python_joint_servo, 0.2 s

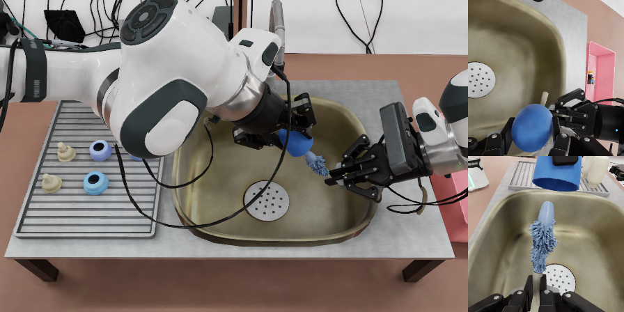R joints 19 -10 10 -148 84 137 -131, 389 -176 228, 7 78 -62, 99 0 12, 12. L joints -16 15 -43 -111 -3 155 -59, 403 -90 335, 19 -56 -81, 6 -82 57, 48. Camera -1 7 873, 56 1 -83, 2 -100 0
right.servo_j([0.337, -0.167, 0.172, -2.584, 1.473, 2.398, -2.290])
right.gripper.move(0.012)
left.servo_j([-0.272, 0.258, -0.748, -1.930, -0.044, 2.707, -1.022])
left.gripper.move(0.048)

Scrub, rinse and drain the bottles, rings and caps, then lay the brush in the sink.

right.servo_j([0.330, -0.141, 0.170, -2.565, 1.472, 2.393, -2.298])
right.gripper.move(0.000)
left.servo_j([-0.273, 0.259, -0.747, -1.931, -0.044, 2.707, -1.023])
left.gripper.move(0.008)
